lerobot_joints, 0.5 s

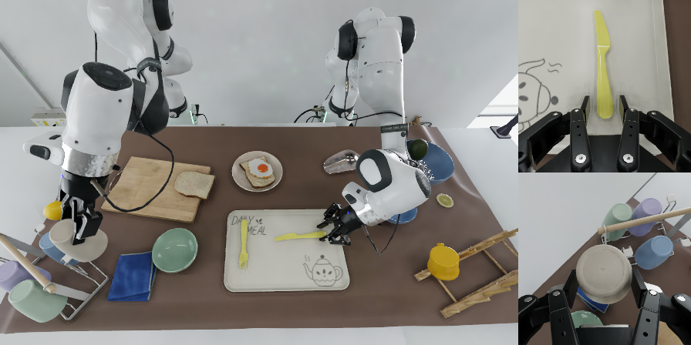R joints 16 20 -13 -84 -31 124 68, 765 -417 298, 43 -46 -78, -74 -67 -2, 62. L joints -29 34 19 -95 -51 122 109, 669 192 23, 0 -51 -86, -100 -1 0, 42. Camera 981 -35 795, -59 3 -81, 3 100 1
{"right_j1.pos": 16.3, "right_j2.pos": 20.3, "right_j3.pos": -12.9, "right_j4.pos": -83.5, "right_j5.pos": -30.8, "right_j6.pos": 123.7, "right_j7.pos": 67.8, "right_grip.pos": 71, "left_j1.pos": -29.4, "left_j2.pos": 34.2, "left_j3.pos": 18.7, "left_j4.pos": -94.7, "left_j5.pos": -50.9, "left_j6.pos": 122.1, "left_j7.pos": 109.3, "left_grip.pos": 48}

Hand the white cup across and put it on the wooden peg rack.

{"right_j1.pos": 20.7, "right_j2.pos": -4.4, "right_j3.pos": -6.3, "right_j4.pos": -120.0, "right_j5.pos": -22.6, "right_j6.pos": 149.9, "right_j7.pos": 33.7, "right_grip.pos": 26, "left_j1.pos": -29.7, "left_j2.pos": 24.4, "left_j3.pos": 20.7, "left_j4.pos": -96.4, "left_j5.pos": -47.3, "left_j6.pos": 116.2, "left_j7.pos": 104.3, "left_grip.pos": 94}
